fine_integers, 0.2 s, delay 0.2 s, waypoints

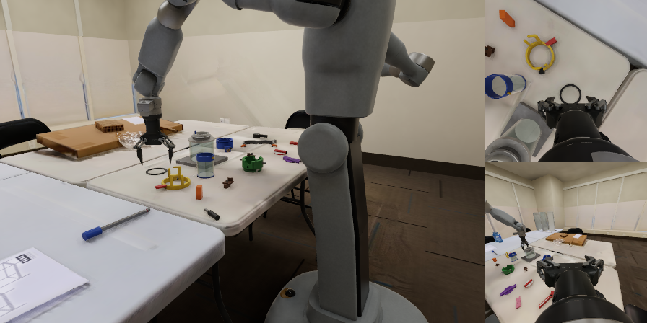R 300 -585 316, 84 47 -28, 48 -88 -3, 102. L 583 192 26, -1 0 -100, 86 51 0, 102. Camera -246 975 371, 49 -82 -29, -86 -51 0
30009,-58514,31562,-22184,-5489,-16538,10180,58301,19203,2586,-15533,-27202,-6,10180

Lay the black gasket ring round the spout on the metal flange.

30009,-58513,31562,-22184,-5489,-16538,10180,58444,19074,1789,-15561,-27252,-4,10180
